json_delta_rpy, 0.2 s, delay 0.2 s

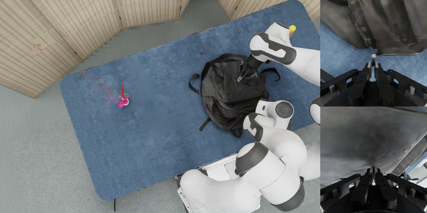R 458 -156 97, -38 49 -79, -92 -29 27, 1. L 238 -247 63, 1 -25 -97, 80 -58 16, 6. Camera 248 360 1383, 15 -5 -99, -31 -95 0

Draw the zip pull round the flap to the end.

{"right": {"grip": 0.00}, "left": {"position": {"x": 5.0, "y": -5.5, "z": 0.6}, "rotation": {"roll": -1.2, "pitch": 0.9, "yaw": 2.0}, "grip": 0.00}}
